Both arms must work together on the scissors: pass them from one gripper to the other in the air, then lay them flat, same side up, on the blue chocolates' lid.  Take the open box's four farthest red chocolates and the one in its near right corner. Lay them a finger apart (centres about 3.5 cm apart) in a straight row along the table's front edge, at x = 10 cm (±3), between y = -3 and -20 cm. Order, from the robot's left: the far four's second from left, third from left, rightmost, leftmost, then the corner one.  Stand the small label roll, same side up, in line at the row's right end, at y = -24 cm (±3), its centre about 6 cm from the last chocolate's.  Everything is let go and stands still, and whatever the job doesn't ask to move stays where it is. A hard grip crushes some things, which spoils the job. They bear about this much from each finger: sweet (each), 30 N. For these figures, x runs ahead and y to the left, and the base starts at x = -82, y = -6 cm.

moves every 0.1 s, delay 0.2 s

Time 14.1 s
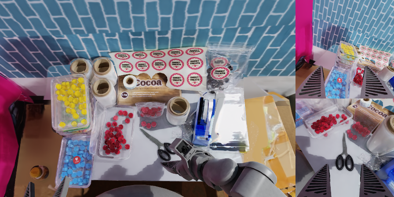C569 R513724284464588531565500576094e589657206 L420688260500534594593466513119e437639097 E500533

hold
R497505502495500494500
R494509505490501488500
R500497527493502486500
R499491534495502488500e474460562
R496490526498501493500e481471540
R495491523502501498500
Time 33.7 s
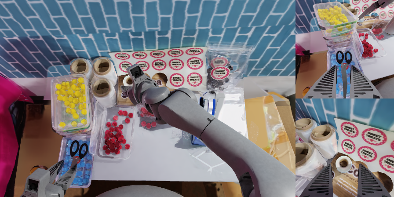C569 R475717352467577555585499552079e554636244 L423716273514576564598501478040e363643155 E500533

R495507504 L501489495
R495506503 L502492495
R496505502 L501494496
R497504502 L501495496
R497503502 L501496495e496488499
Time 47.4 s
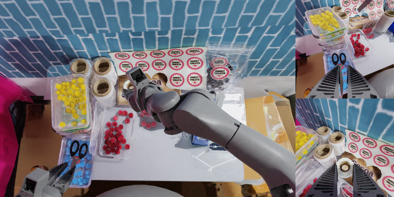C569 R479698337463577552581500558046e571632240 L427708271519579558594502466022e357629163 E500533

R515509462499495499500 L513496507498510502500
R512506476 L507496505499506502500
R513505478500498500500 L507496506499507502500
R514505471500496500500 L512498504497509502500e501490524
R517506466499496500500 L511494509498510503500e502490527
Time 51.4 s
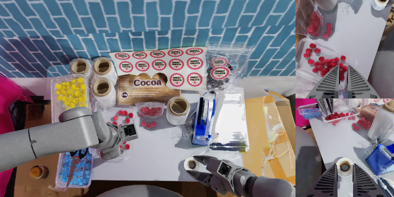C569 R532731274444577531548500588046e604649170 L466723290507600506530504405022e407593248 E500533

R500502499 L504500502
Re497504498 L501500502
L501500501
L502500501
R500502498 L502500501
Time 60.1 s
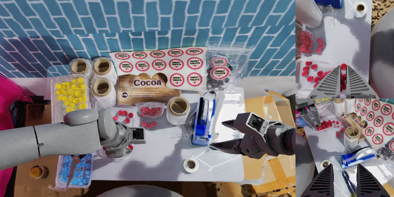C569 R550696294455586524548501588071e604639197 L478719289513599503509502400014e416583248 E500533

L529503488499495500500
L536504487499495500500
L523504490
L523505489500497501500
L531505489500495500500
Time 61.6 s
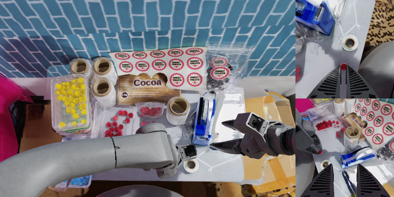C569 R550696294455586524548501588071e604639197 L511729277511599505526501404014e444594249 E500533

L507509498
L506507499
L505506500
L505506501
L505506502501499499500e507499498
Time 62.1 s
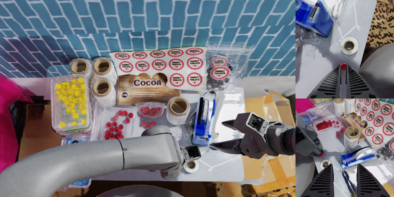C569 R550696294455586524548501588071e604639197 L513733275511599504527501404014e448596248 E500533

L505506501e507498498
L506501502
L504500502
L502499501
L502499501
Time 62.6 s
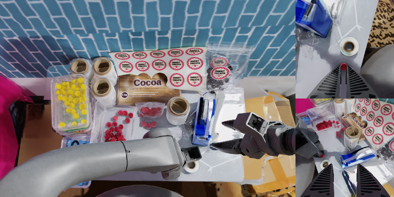C569 R550696294455586524548501588071e604639197 L514735276512599505527501404014e449596247 E500533

L503499501
L502500501
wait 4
L500500500500500500514
L500500500500500500513
L500500500500500500508
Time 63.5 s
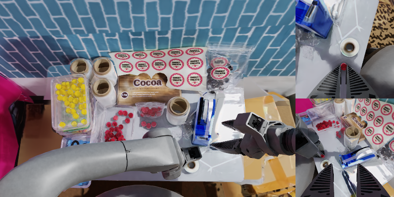C569 R550696294455586524548501588071e604639197 L514735276512599505527501404019e450596247 E500533

hold
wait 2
L500488500
L500476500
L486469512501494500500
L471469523501488501500
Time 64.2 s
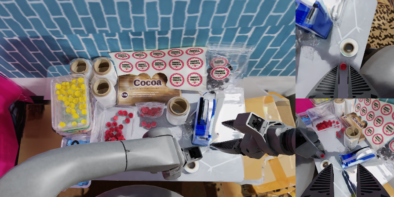C569 R550696294455586524548501588071e604639197 L515731275513599505527501404026e447594248 E500533

L465478527501488501500
L467487525501491500500
L471492520501493500500
L472496520501494500500
L470500521501494500500
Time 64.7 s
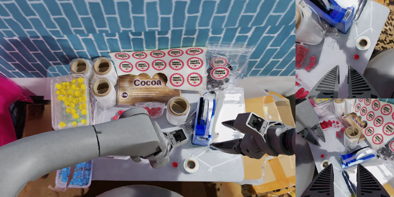C569 R550696294455586524548501588071e604639197 L501721286512599509544503410026e437587249 E500533

L472501522501495500500e487495500
L472500523501495500500e489496500
L472498526502495500500
L472500524501494500500
L472501523501494500500
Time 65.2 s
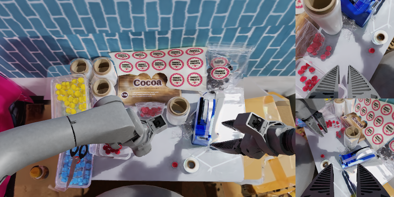C569 R550696294455586524548501588071e604639197 L487721296510599510552504415026e429586249 E500533

L470501525501494500500
L472501523501495500500
L472501523501495500500
L472501523501495500500
L473501522501495500500
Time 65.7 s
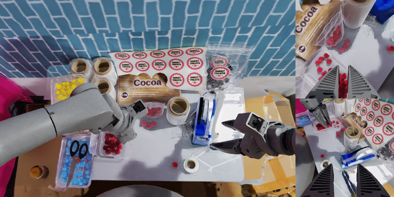C569 R550696294455586524548501588071e604639197 L473722306510599512560504420026e424586250 E500533

L483501513501497500500
L486502511501497500500
L485502511
L485502511500498501500
L488501509500498501500
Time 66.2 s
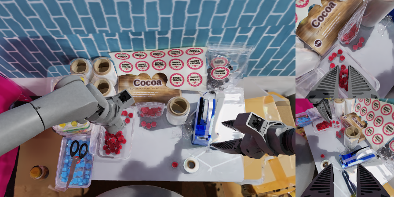C569 R550696294455586524548501588071e604639197 L464722313509599514565505424026e421587250 E500533

L490501506500498501500
L491501504
L492502503
L492502503500499500500
L492502503
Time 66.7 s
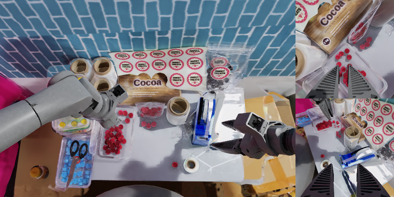C569 R550696294455586524548501588071e604639197 L460722317509599514567505426026e421588250 E500533

L493501504
L494501504500499501500
L496501503
L498501500
L498501499
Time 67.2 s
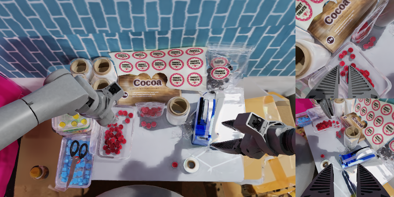C569 R550696294455586524548501588071e604639197 L458722319509599515568505427026e421588250 E500533

L498501499
L498501498
hold
hold
hold
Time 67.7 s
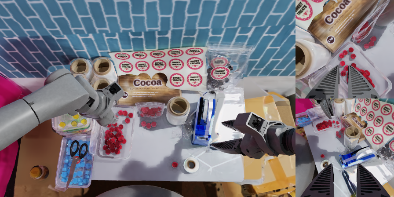C569 R550696294455586524548501588071e604639197 L458723318508599514568505427026e422589250 E500533

hold
L502508506
L503515512
L505514510
L505512505
L503512502
L502512501
L503507502
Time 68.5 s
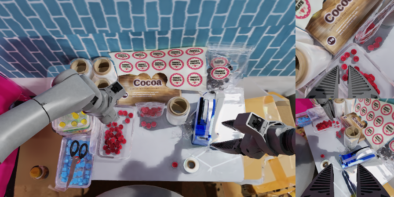C569 R550696294455586524548501588071e604639197 L458729321507599514568505427026e426593251 E500533

L503505502
L502505502
L502506502
L502506502
L502507502
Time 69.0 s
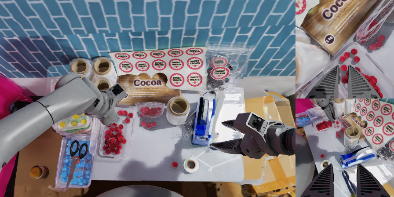C569 R550696294455586524548501588071e604639197 L458732321507599514568505427026e427596251 E500533

L502506502
L503503502
L503500502
L502500502
L502500502
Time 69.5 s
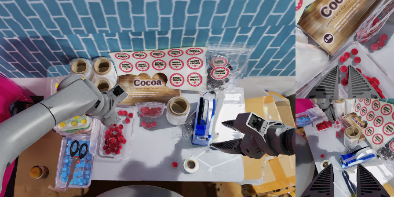C569 R550696294455586524548501588071e604639197 L458734321507599514568505427026e428598251 E500533

L502500502
hold
hold
L500500500501501500495
L500500500501500500495
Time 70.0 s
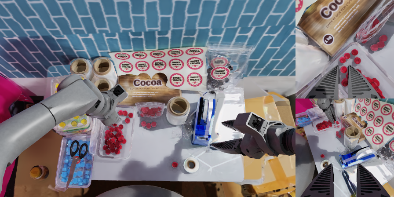C569 R550696294455586524548501588071e604639197 L458734322508599514568505427026e428598251 E500533

L499499501500500500494
L501499500500500500494
L500499500500500500494
L500500499500500500494
L500500499500500500495
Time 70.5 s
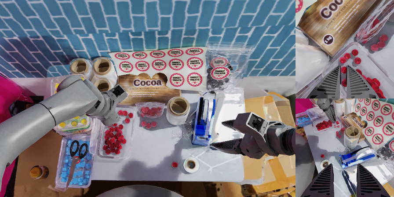C569 R550696294455586524548501588071e604639197 L458734322508599515568506427015e428597251 E500533

hold
hold
L500500500500500500507
hold
hold
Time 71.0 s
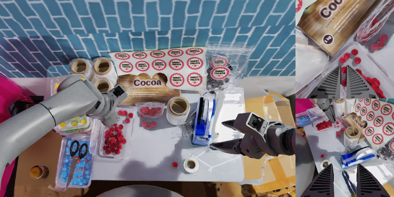C569 R550696294455586524548501588071e604639197 L458735322508599515568506427014e427597251 E500533

hold
L501488500
L501476500
L499470501
L498470501
L509477491500502500500
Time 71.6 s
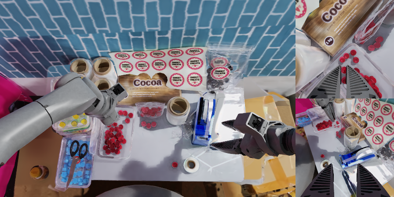C569 R550696294455586524548501588071e604639197 L459727321508599515567506426014e426593251 E500533

L520485481500505500500
L525490476500506500500
L525494476500505500500
L525499475500505501500
L525501474499504501500
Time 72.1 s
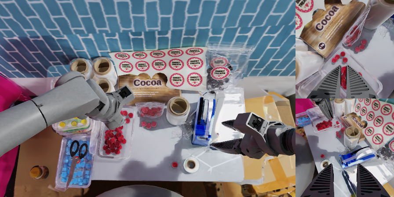C569 R550696294455586524548501588071e604639197 L468720313509598515562506422014e424586250 E500533

L527502474499504500500
L527503474500505500500
L527503473500505500500
L529503474500504500500
L530503475500504500500
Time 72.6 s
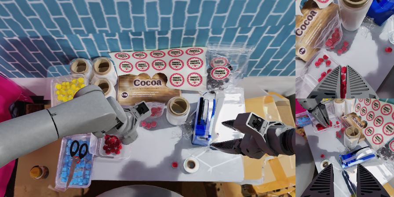C569 R550696294455586524548501588071e604639197 L481720301509599514557506418014e426585249 E500533

L531503474500505499500
L530504474500505499500
L530505474500504500500
L530506474500504500500
L529511476500505499500
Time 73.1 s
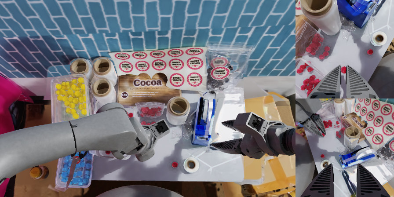C569 R550696294455586524548501588071e604639197 L494722289510599513551507415014e431587249 E500533

L525515479500505499500
L521514482500504500500
L517512486
L511508491e504512501
L507509494499501499500e501512502
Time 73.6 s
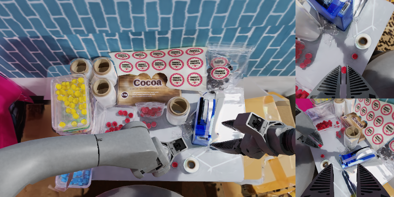C569 R550696294455586524548501588071e604639197 L505727279511599513546507411014e438590250 E500533

L502512495
L500512498
L502510499
L503508500
L503507500501501500500
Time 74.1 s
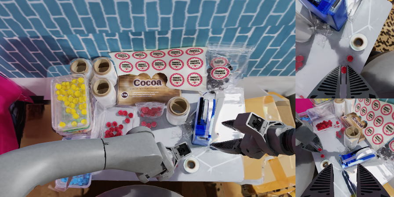C569 R550696294455586524548501588071e604639197 L507731277511599511545505411014e439594250 E500533

L502508500
L502508500
L502506500
L502503501
L501502502
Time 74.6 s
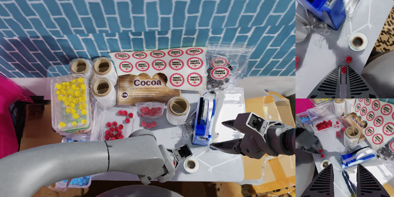C569 R550696294455586524548501588071e604639197 L508734276512599512545505411014e440596250 E500533

L500502502
L500502502
L500501502
hold
hold
hold
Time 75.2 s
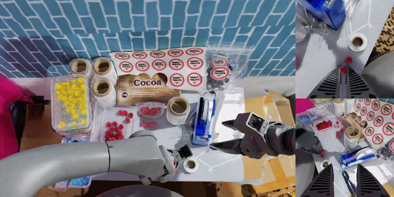C569 R550696294455586524548501588071e604639197 L508735277512599512545506411014e441596250 E500533

hold
hold
L500500500500500500514
L500500500500500500508
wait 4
L500488500
L500476500
L487469513500492500500
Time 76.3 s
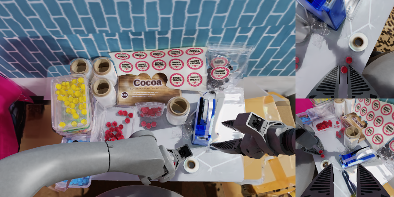C569 R550696294455586524548501588071e604639197 L508734277512599513544506411022e439595250 E500533

L473468526500484501500
L469477530500485501500
L472486529500489500500
L472491526499490500500e483500502
L471496524499491501500e485503502
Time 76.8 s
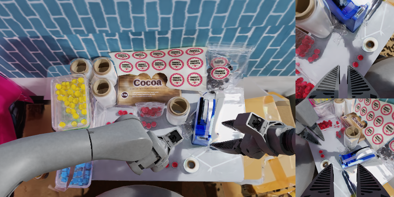C569 R550696294455586524548501588071e604639197 L498722287509598515560507420022e433589250 E500533

L472500523498492500500
L473501523499492500500
L482500516500494500500
L482501515499495500500
L476502520499493501500
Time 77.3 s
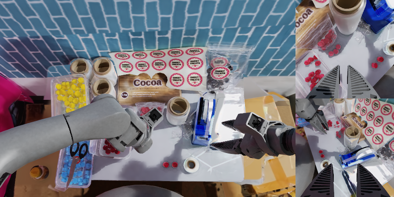C569 R550696294455586524548501588071e604639197 L486721298506599516570507429022e428590250 E500533

L470502524499492501500
L481501514499495500500
L480501515499495501500
L476501519499494501500
L474501522500493501500
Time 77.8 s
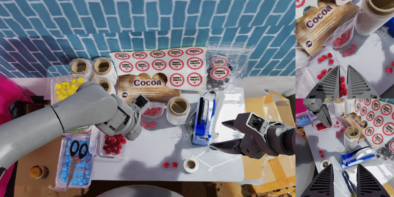C569 R550696294455586524548501588071e604639197 L476722308504599516577507437022e427591251 E500533

L483501513499495500500
L486501510499496500500
L486502510499496500500
L486502510499496500500
L489501507499497501500e510498499
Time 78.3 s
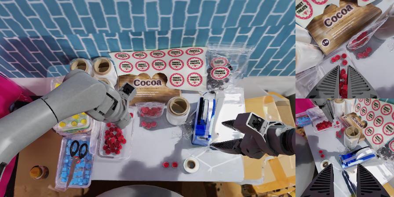C569 R550696294455586524548501588071e604639197 L467722317503599516583507444022e428592251 E500533

L491500505e510497499
L498496506500498499500
L497498506
L496499505
L496500504500498500500
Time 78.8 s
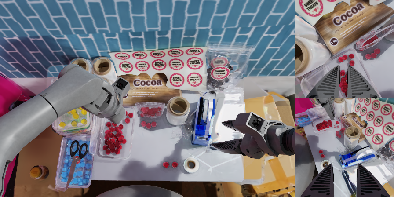C569 R550696294455586524548501588071e604639197 L462723320501599516585507448022e431593251 E500533

L495500502
L496500501e508498499
Le508498499
L505495503
L505497501
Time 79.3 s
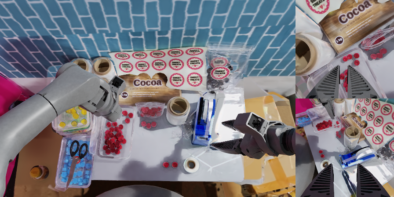C569 R550696294455586524548501588071e604639197 L459724322500599516585509449022e432593251 E500533

L505498500
L504498499
L503499499
L502499500
hold
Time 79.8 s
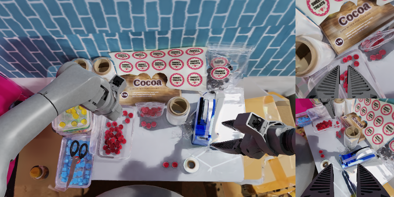C569 R550696294455586524548501588071e604639197 L460723322500599516586508449022e434594251 E500533

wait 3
L502508501499499499500
L503516502
L500522500
L498521498
L498514498
L497511499
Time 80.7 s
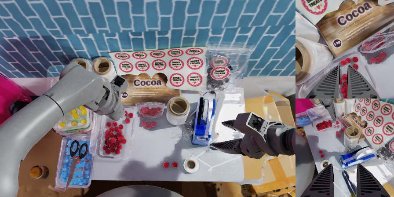C569 R550696294455586524548501588071e604639197 L461729323503599515587505450022e436597251 E500533

L497511500
L497512499
L497510499
L497507500
L499504502
